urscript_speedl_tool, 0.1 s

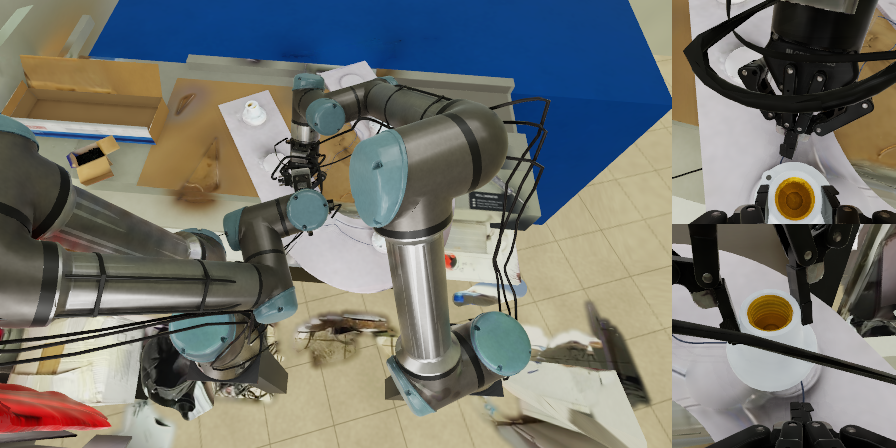R -75 909 552, -9 86 -50, -99 0 17, 1. L -62 859 487, -8 86 50, 99 0 16, 43. Camera 942, 2 89 46, 100 -2 0

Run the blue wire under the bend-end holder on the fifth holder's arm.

speedl(in_tool([0.000, 0.000, 0.000, 0.00, 0.00, 0.00]), a=5) # right
rq_move(255) # right
speedl(in_tool([0.002, 0.002, 0.012, 0.00, 0.00, 0.00]), a=5) # left
rq_move(245) # left
